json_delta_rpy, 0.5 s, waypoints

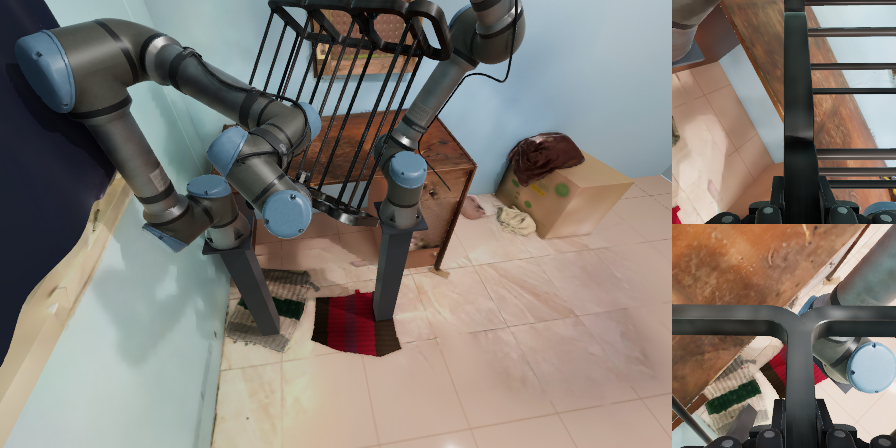R 146 -189 1355, 11 -13 -99, -70 -72 2, 20. L -148 39 1068, 84 2 -54, 49 -45 75, 23. Camera -734 -11 1555, 69 -6 -72, -12 -99 -3

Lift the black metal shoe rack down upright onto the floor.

{"right": {"position": {"x": -91.7, "y": 10.0, "z": 3.6}, "rotation": {"roll": -14.7, "pitch": -4.0, "yaw": -7.0}, "grip": 0.00}, "left": {"position": {"x": -46.7, "y": -41.9, "z": -61.9}, "rotation": {"roll": -15.0, "pitch": -4.1, "yaw": -7.1}, "grip": 0.00}}
